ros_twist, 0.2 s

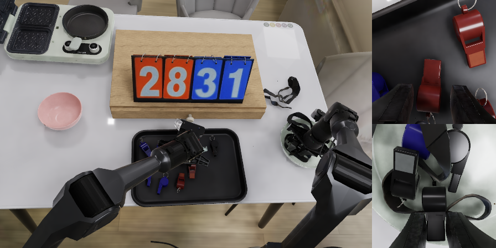R 337 -472 34, 1 9 -100, -65 -76 -7, 16. L 330 -94 31, 29 -3 -96, -41 -91 -10, 31. Camera -9 -8 869, 47 -11 -88, -6 -99 10

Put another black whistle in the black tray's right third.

right_twist: {linear: {x: -0.002, y: -0.004, z: 0.044}, angular: {x: 0.01, y: 0.01, z: -0.01}}
right_gripper: {position: 0.000}
left_twist: {linear: {x: -0.002, y: -0.001, z: 0.017}, angular: {x: 0.02, y: 0.02, z: -0.03}}
left_gripper: {position: 0.037}
